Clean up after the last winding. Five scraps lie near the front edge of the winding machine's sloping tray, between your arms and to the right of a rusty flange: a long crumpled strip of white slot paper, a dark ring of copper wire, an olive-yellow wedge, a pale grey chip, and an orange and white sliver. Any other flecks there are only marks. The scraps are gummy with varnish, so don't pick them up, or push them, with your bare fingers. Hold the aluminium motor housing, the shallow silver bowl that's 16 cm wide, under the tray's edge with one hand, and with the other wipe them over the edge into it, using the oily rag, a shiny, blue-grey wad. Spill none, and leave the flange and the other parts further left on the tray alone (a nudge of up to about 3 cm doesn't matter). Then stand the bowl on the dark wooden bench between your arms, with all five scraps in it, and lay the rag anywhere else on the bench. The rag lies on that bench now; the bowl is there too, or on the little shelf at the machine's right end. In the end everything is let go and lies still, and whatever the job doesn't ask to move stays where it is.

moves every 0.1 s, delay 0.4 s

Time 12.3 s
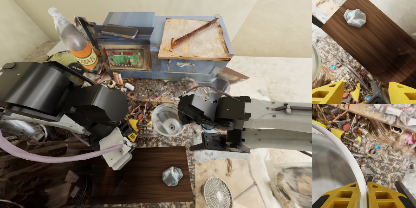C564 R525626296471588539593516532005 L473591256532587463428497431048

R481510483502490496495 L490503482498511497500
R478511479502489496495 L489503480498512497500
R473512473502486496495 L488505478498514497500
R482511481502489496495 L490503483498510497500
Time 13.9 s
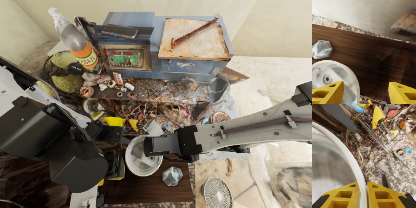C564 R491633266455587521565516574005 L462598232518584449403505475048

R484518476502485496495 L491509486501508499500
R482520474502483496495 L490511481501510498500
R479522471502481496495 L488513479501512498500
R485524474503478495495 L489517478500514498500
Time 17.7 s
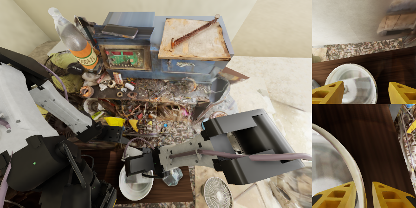C564 R472653245454589500524513596026 L453608214504582443401512511048

R499490502
R500481501
R499470501
R495459500
R499456494501493500540 L497507502500498499500
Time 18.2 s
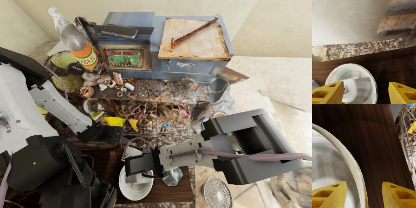C564 R472653245453589499524513596037 L453608214504582443401512511048

R505457489502485497540 L494515503500495499500
R516470482503480495535 L495519507501493499500
R524481475502477495517 L501518509501491500500
R522490477501480495508 L504513507500492499500
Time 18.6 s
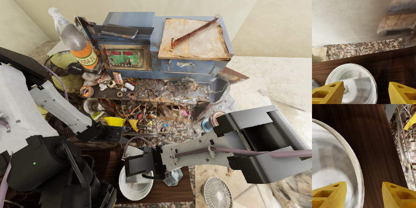C564 R475647246457590501525511596047 L453608214504582443401512511048

R528497478502480493500 L506516506500493499500
R536503480503480491500 L507518506500492499500
R531503483503483492500 L506516506501493500500
R533504483503482491500 L506519507501492500500
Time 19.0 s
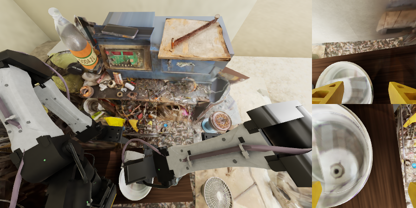C564 R481639242463593498510506599093 L451615215506582443401512508048

R536505482503480490500 L508522506500492499500
R530504485502483492500 L506520506501493500500
R530505485502483492500 L505521508502493501500
R531505487503484492500 L505521506501493500500
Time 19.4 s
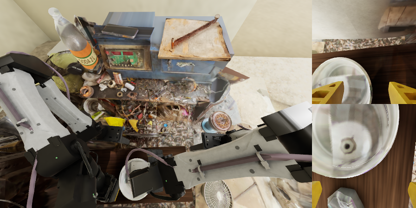C564 R490639236472596495493503600093 L451621216508582443401513504048

R534506487503483492500 L505523508501493501500
R524504491501488494500 L504516507502493501500
R520503493501490495500 L504513506502494501500
R519504494501491495500 L505511504501494500500
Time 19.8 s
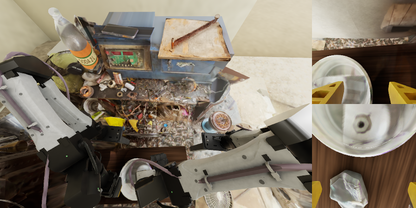C564 R498641231480598495477500597093 L452627217511581442401513500048

R521505493501490494500 L505512505501494500500
R520505495501491494500 L504511506502495500500
R517505496501492495500 L504509505502495500500
R517506496501493495500 L504508504501495500500
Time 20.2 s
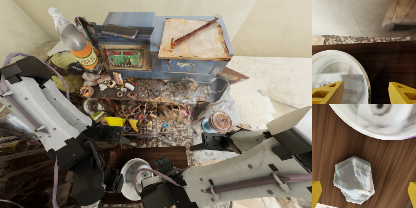C564 R504642228486599496466499594093 L452632218512581443401513497048

R517506497501494494500 L505508504501495500500
R517506497502494494500 L504508504501495500500
R516506497501494494500 L504507504502496500500
R513506498501495495500 L504505504502496500500
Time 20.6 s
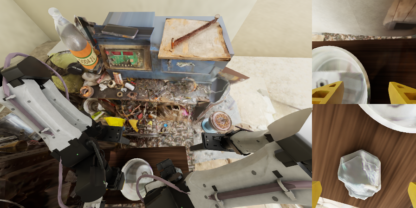C564 R508643226489599496460499592093 L452635219514581443401513494048

R511506500501496495500 L504503503501497499500
R511506501501497495500 L504502502501497499500
R511506502501497495500 L504502502501497499500
R510506501501497496500 L504501502501497499500
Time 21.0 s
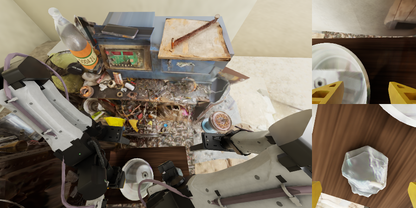C564 R510643225490599497456499590093 L452637220514582444401512493048

R510506501501497496500 L503501501
R509505501501498496500 L502501501
R506504501500499497500
R504504501
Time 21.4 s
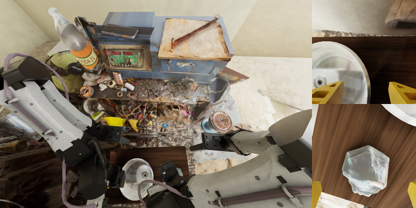C564 R510644225491600497456499590093 L452637220515582444401513492048

R502503501
hold
hold
hold
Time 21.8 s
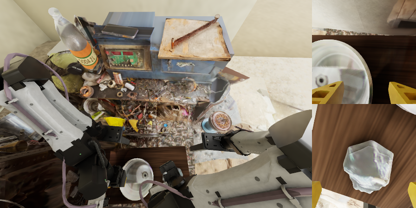C564 R512644225494600497454500589093 L453638221517582445401513490048

hold
R498511499500498500500 L500511497
R497520498500497500500 L500519495
R498521499501497500500 L498522499
R500518500 L497520502502500502500
R498515499 L498516500
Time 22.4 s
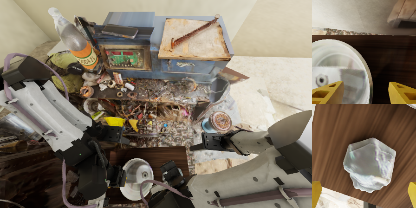C564 R513645225495600497453500588093 L453638220517581445402514490048

R498514498500498501500 L498515501
R499510499 L497511502
R499508499 L498509502
R497507498 L499508500
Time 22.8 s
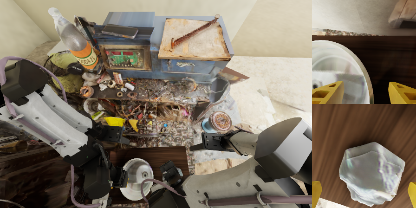C564 R513652225496600498451500587093 L454644219517581444402514490048

R498508499 L499509501
R499507499 L498508502
R499507499 L498508501
R498507499 L499508500
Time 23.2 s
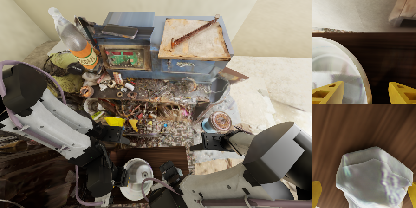C564 R513656225496600498451500587093 L454647219517581444401514490048

R498506499 L498507501
R499503499 L498504502
R498501499 L498501501
R498500499
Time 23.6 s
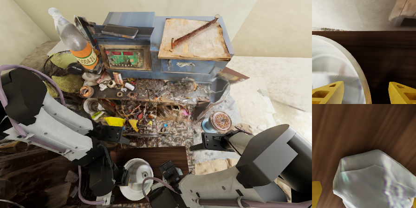C564 R513658225496600498450500587093 L454650219517581444401514490048

R498500498
R497500498
R498500499
hold
hold
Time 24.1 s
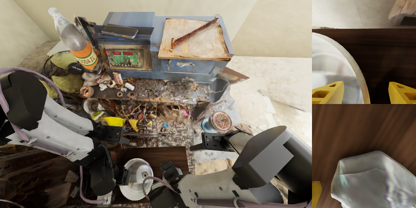C564 R513659225496600498450500587093 L453651219517582445401513490048

hold
hold
R500500500500500500465 L500500500500500500460
R500500500500500500465 L500500500500500500460
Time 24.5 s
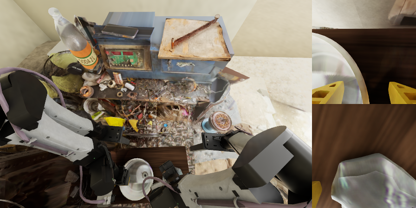C564 R513659224496600497450500587093 L453651219516582445401513490048

R500500500500500500483 L500500500500500500474
R500500500500500500487 L500500500500500500493
R500500500500500500487 L500500500500501500495
R500500500500500500487 L500500500500501500495
L500500500500501500495
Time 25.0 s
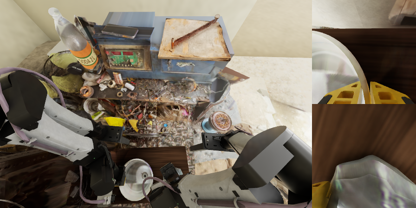C564 R513659224495600498450500587072 L453651219517582445401513490007

R500491500 L500495500
R500483500 L500491500
R499482499 L501491498
R495466497 L504476494
R490450494497500505490 L505462492497500498495
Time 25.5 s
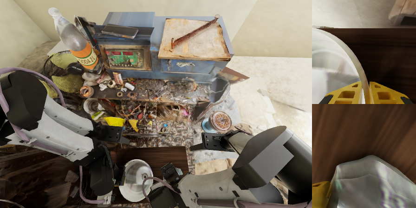C564 R513659224495600498450500587072 L453651219517582445401513489006

R485454491496500507490 L508463488495500496495
R479466487494500509490 L514468479491500494495
R485480491496500506490 L514477480492500495495
R490485494498500504490 L510483485494500496495
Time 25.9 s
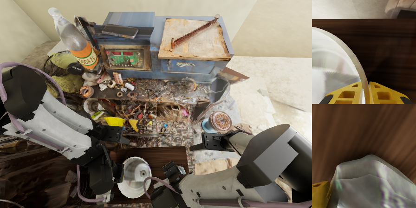C564 R517656227501600501450500587072 L450650223513586451401509490006

R490485494498500504490 L510484486495500496495
R490485494497500504490 L510484486495500496495
R489486494497501504490 L509485487495500496495
R492490495498501503490 L506490491496500497495
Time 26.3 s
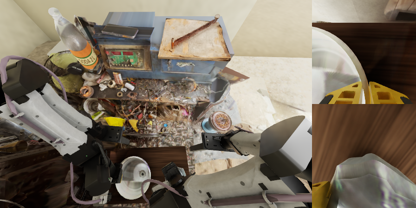C564 R515650226498600499450500587071 L451646223514585449401510490006

R496495497 L503495496
L502498498
L502498498
L502498498
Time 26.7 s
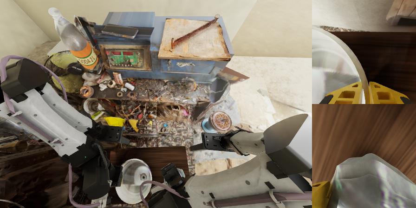C564 R513647224495600498450500586071 L452643220516583446401512490006

L501499499
hold
hold
hold
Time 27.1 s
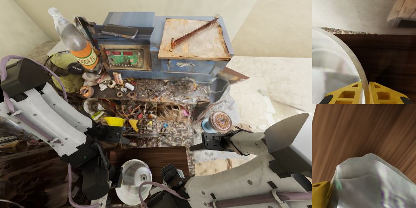C564 R512646224495600497450500586071 L453642219516582445401512490006

hold
R499490511499505503490 L505501498500497500495
R498481523499510505490 L509502495500494500495
R500480527499511505490 L510504495500493501495
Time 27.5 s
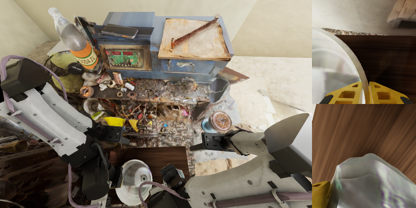C564 R512646224495600497450500587071 L453642219516582445401513489006

R501484537500515504490 L514507499502491502495
R503488541501516503490 L517508502502489502495
R503489540502516502490 L518507502502489502495
R499488541502517504490 L525505504502487501495
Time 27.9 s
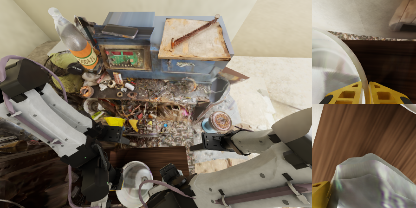C564 R510641225489599494454500589071 L455641217518580443402514488006

R497490544503518504490 L529505506502486501495
R499495541503516503490 L527505507502488501495
R498498543503517504490 L529506509501488501495
R499501545503518504490 L532506510501487502495
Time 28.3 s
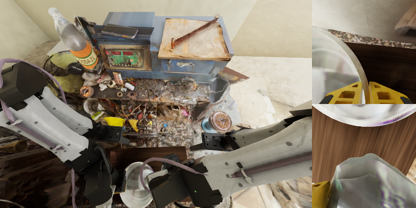C564 R509632234482598493468500595071 L459641215522580444403513480006

R499503539504515503490 L526507510502489502495
R497506540504516505490 L527506511501489502495
R496509544504518506490 L531507512501488502495
R500511539504516503490 L526507512501490502495
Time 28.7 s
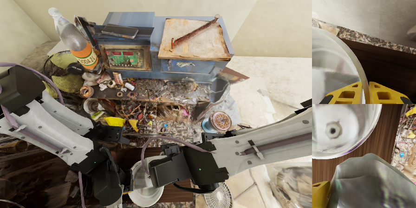C564 R506627245474596496484500599071 L469641216530579446406514469006

R502513541504517503490 L526507514501490502495
R501515544504518505490 L529507517500489502495
R503515540504516503490 L525507516500490502495
R504515540505516502490 L526506519500490502495
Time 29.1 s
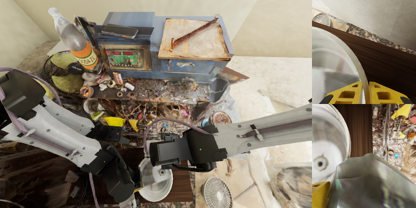C564 R502625256466594502501498600071 L479641218536579450411514458006

R503516542505518503490 L527506523500490503495
R504516540505517502490 L525506522500491503495
R508518541505517500490 L523506524500492502495
R508519543504518500490 L522506526500493503495
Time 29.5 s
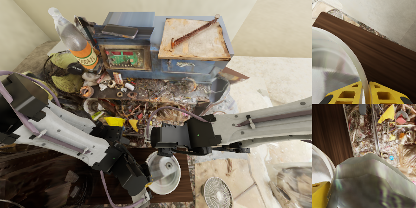C564 R500627267460591509517498598071 L488640223542578454416514448006

R509520542504518499490 L521506527501493503495
R511521542504518497490 L521506530500492502495
R513521542504519497490 L518508533500492503495
R513520542504518497490 L516510533500492504495
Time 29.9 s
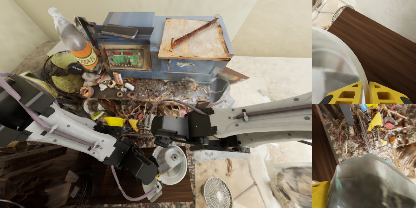C564 R498627277455587518533497594071 L498639230548577458423514437006

R514518543504519498490 L516509534500492503495
R516516543504520497490 L515510534500492502495
R517515540504519497490 L512511532500493503495
R518512542504520498490 L512514533499492503495
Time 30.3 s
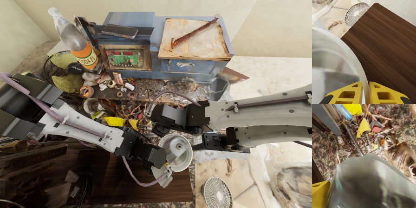C564 R497628289455585528549497587071 L507639240554576464432514428006

R518508545504521499490 L513516535499491502495
R517508540504519498490 L510516530499493502495
R518505540505520499490 L508521530499492502495
R518502542505521500490 L508525530499491502495
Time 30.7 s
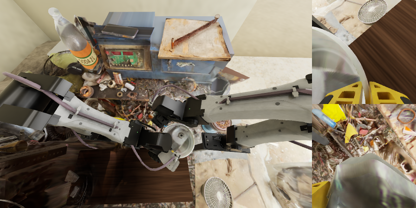C564 R499629300460584537563496577071 L513639252558576471441514421006

R517500540505519500490 L505525526499492503495
R519501539506519500490 L502532526498491504495
R522502539506520500490 L504536526498490503495
R524503538505519500490 L502537526498490504495
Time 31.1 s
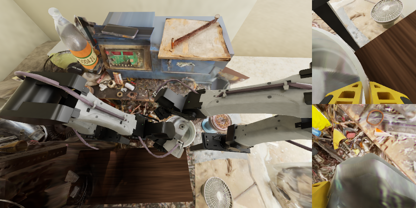C564 R504630310467583545576494565071 L519642262563574477450515414006

R526504537506520499490 L499542526498489505495
R527505536506519499490 L501542526498488504495
R529506535506520499490 L501544527498488504495
R534507537506521499490 L500543531498487505495
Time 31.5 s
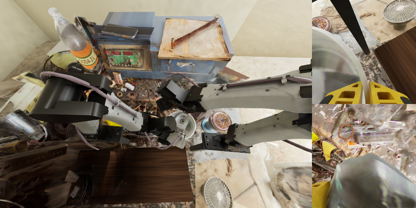C564 R509629321474581553586495550071 L523649270566573482459515410006

R536508535506521498490 L499539534499487504495
R536510532505520497490 L499533533499487504495
R532511526504517496490 L497522531499489504495
R528510521504514496490 L495514526499491504495
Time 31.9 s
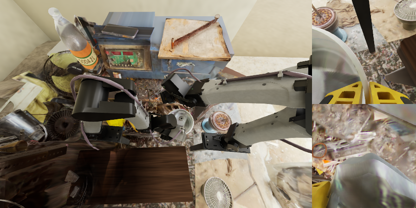C564 R515628330482577561594495534071 L526660278568572487468514406006

R524509518504512497490 L494509523499493503495
R522509515503510497490 L493510519499494504495
R521511512502509496490 L490511515499495505495
R520511510501508495490 L490511513499496505495
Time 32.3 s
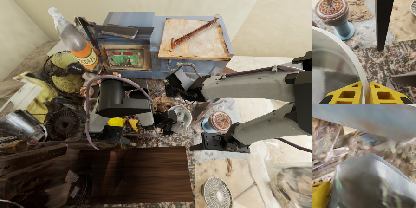C564 R522628339491575566598496518071 L529666287569572495479513403006

R519511509501508495490 L490510512499496504495
R519511510501508496490 L491510512499496504495
R518510510501508496490 L492509512499496504495
R517509510502508496490 L493508512499496504495
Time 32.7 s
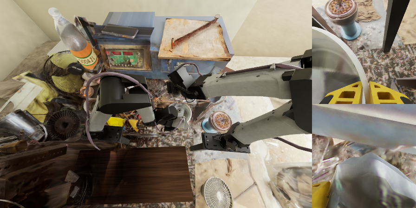C564 R525628342494573568599496512071 L530665293570571498483514402006

R514509508502506496490 L493508509499497503495
R513508507501505496490 L492508506499498503495
R513508506501505496490 L492508505499498503495
R513509506501505496490 L492508504499498503495
